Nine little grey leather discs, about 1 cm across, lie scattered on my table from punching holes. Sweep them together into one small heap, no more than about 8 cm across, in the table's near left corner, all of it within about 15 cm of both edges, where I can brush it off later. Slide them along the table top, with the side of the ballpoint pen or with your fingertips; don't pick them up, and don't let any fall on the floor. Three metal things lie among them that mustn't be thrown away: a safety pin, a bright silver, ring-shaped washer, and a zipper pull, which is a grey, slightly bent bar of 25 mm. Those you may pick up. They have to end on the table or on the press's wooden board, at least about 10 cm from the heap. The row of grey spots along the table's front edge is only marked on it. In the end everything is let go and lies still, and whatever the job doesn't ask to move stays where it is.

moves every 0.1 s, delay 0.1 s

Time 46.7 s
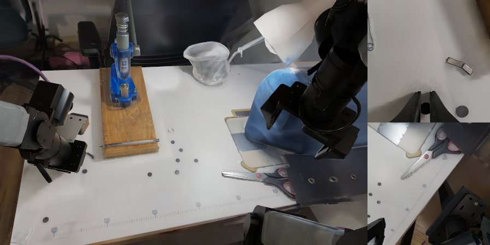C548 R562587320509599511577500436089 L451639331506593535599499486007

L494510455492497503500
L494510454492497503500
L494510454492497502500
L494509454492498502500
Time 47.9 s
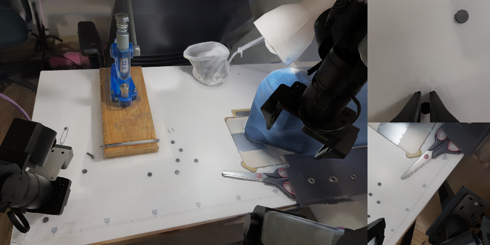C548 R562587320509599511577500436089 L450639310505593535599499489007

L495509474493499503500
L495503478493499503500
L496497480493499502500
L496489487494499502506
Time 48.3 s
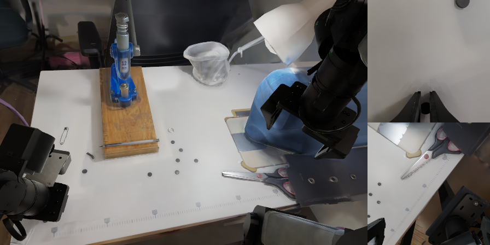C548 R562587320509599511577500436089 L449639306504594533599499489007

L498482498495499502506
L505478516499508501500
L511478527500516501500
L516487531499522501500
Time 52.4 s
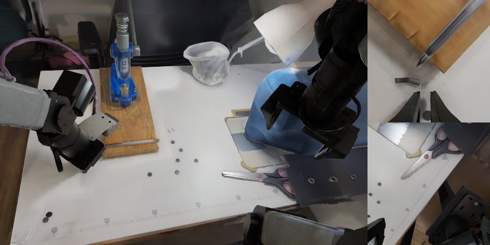C548 R562587320509599511577500436089 L463637335516595527584502446009

L497515492496499501500
L497515491496499501500
L497515490495498501500
L495515487495498501500
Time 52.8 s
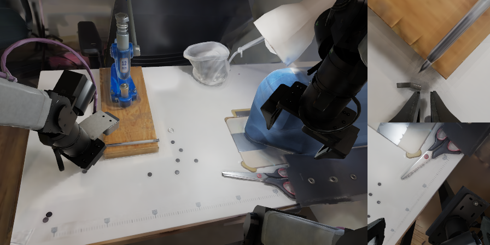C548 R562587320509599511577500436089 L464637336516595528584502446009

L494514484495499501500
L492509483497499501500
L490505484
L488506477498494501500
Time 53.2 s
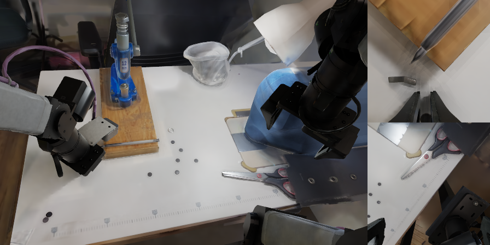C548 R562587320509599511577500436089 L463639333516595528584502446009

L485506472496490501500
L483507468495486501500
L482508468495483501500
L482508467495483502500
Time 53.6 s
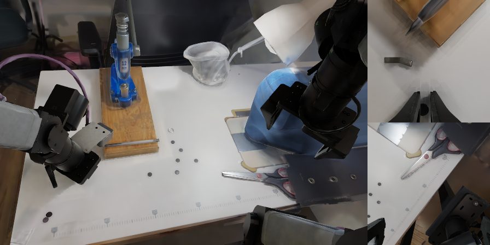C548 R562587320509599511577500436089 L461639328516594531588501453009

L481509465494484502500
L482509463493486503500
L482510462493487503500
L482510461493489503500
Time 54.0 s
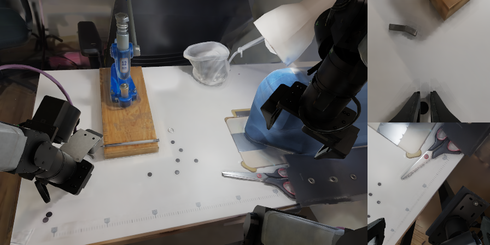C548 R562587320509599511577500436089 L459639322513593534593500463009

L483510460493490503500
L484510459492491503500
L484511459491492504500
L484511458491492504500
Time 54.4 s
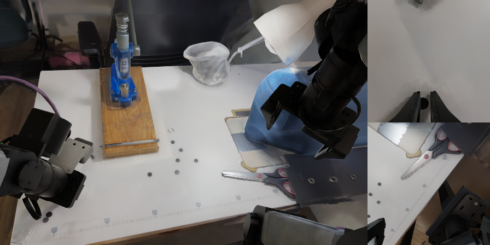C548 R562587320509599511577500436089 L456639315512593535595499470009

L484511457491493504500
L485511459491493504500
L487509465492495503500
L490509473492496503500
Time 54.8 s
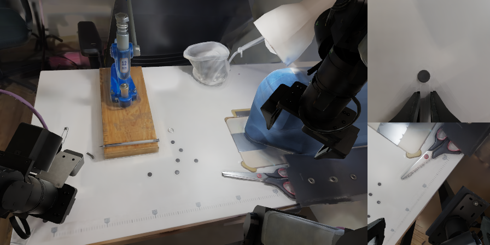C548 R562587320509599511577500436089 L454639307510593534597500474009

L491509478493497503500
L492503482493497503500
L492497482493497503500
L494489490494498503505
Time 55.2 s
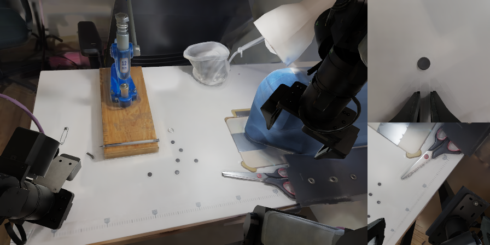C548 R562587320509599511577500436089 L453639304509594532597499475009

L496482500495499503505
L509479513498507502500
L520480518500515502500
L530488517499520502500
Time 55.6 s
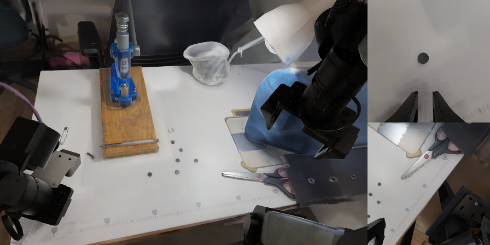C548 R562587320509599511577500436089 L455634307509595529595500470013

L534493517498521502500
L530494516499518501500
L532493519500518501500
L534493521501519500500
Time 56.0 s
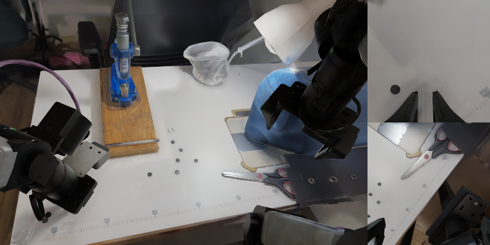C548 R562587320509599511577500436089 L465633312513596524587500451013

L533494520501517500500
L534495521502518500496
L536495521502519500500
L534495520502518499500
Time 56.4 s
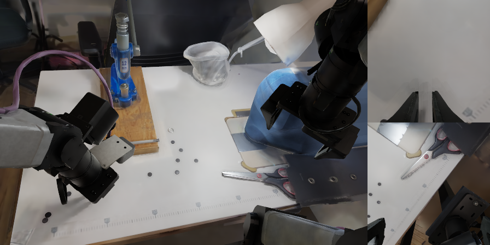C548 R562587320509599511577500436089 L476633317517596521577500436009

L535495522501518499500
L532496520501518499500
L531497518500517500500
L522498510500513500500
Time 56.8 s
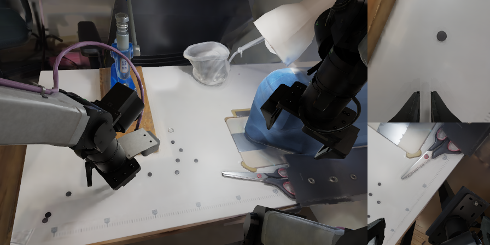C548 R562587320509599511577500436089 L487632325522596519565500424009

L518500507499512501500
L515501505499510501500
L515501506499510501500
L513500505499509500500
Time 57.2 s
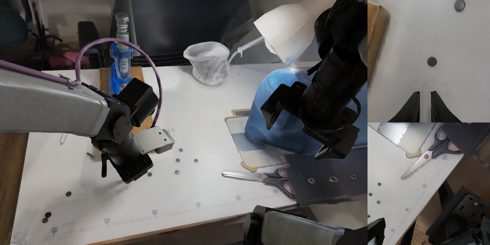C548 R562587320509599511577500436089 L493633327523596517557501418009

L510500504499508500500
L509500504499507500500
L509500503499507501500
L510500503499506500500
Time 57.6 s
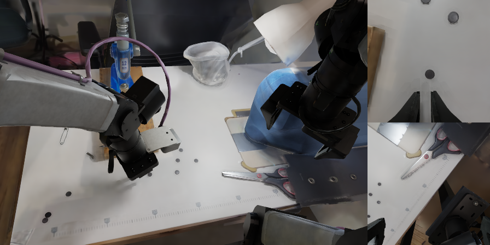C548 R562587320509599511577500436089 L495633329524596516552501414009

L510500503499506500500
L506500502499504500500
L504500501499503500500
L502500500
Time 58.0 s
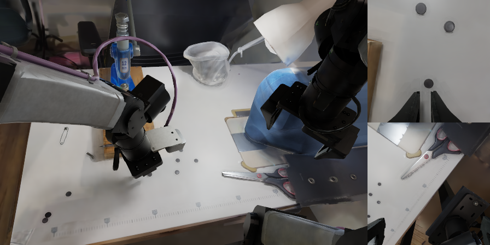C548 R562587320509599511577500436089 L497633330525596515549501413009

L502499500
hold
hold
hold
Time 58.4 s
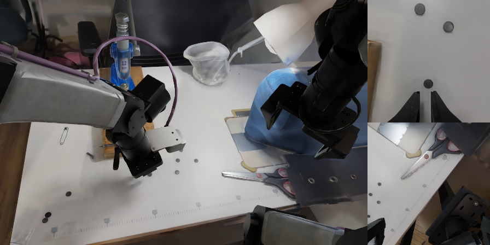C548 R562587320509599511577500436089 L498633330525596514548501412009

hold
hold
hold
hold
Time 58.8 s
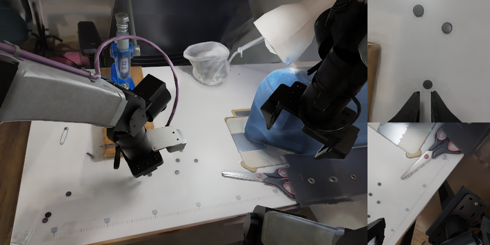C548 R562587320509599511577500436089 L498633330525596513547500412009

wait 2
L509504504500497500500
L518508508500493500500
L519514510500493500500
L514516510501494500500
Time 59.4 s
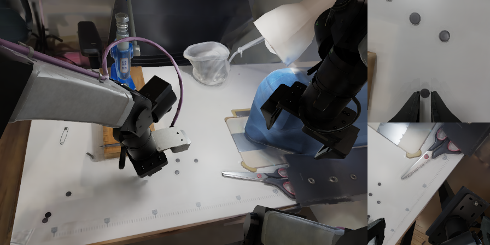C548 R562587320509599511577500436089 L502635330525596512548499412009

L505514509502494501500
L501510508502495500500
L500506508503496500500
L500505507503497500500
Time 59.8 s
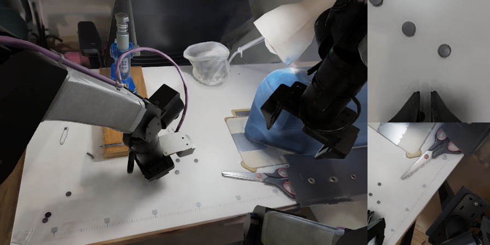C548 R562587320509599511577500436089 L504639331525596512550498413009

L498505505502497500500
L497505504501497501500
L497505503501497501500
L497505502501497501500
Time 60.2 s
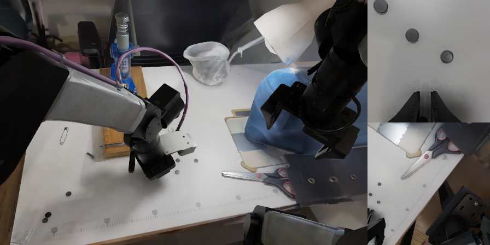C548 R562587320509599511577500436089 L505639332526596514550499413009

L494505501501497501500
L491505499501497501500
L486506495500497502500
L482506490500497502500
L477507485499498502500
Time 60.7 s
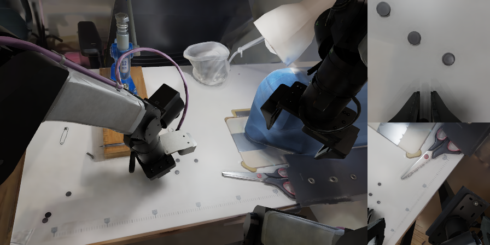C548 R562587320509599511577500436089 L505639332527595516550500413009

L471508482498498503500
L466508479497498504500
L464509477497498504500
L463510475496499505500
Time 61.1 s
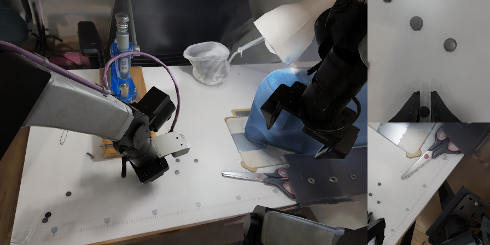C548 R562587320509599511577500436089 L500639330529594518551501414009

L463510475496499505500
L464510475496500506500
L463511474496500506500
L463510473495500506500
